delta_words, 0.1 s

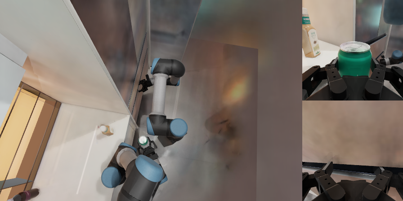R -135 1610 622, -90 31 -31, -20 35 91, 85. L -55 1234 72, -44 16 88, 89 -1 45, 61. Camera 2083, 0 96 29, 100 0 0

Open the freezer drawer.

R near 1 tipaway 0 open 1 L tipaway 0 close 40
